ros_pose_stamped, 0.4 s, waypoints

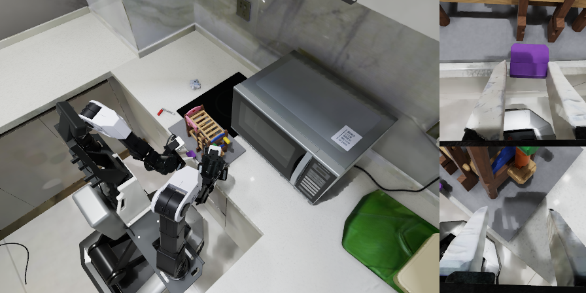R 345 -151 83, 63 45 -63, 58 -81 1, 57. L 296 -21 41, 82 -7 -57, -9 -100 0, 35. Camera 37 -514 989, 35 39 -85, 74 -67 0
right_pose: {position: {x: 0.3451, y: -0.1506, z: 0.0830}, orientation: {x: -0.861, y: -0.277, z: -0.408, w: 0.127}}
right_gripper: {position: 0.0567}
left_pose: {position: {x: 0.2957, y: -0.0211, z: 0.0406}, orientation: {x: 0.885, y: -0.037, z: 0.463, w: 0.022}}
left_gripper: {position: 0.0353}

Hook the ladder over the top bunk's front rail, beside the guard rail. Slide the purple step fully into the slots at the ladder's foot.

right_pose: {position: {x: 0.3446, y: -0.1522, z: 0.0782}, orientation: {x: -0.864, y: -0.275, z: -0.403, w: 0.129}}
right_gripper: {position: 0.0579}
left_pose: {position: {x: 0.3002, y: -0.0351, z: 0.0359}, orientation: {x: 0.883, y: -0.032, z: 0.467, w: 0.027}}
left_gripper: {position: 0.0000}
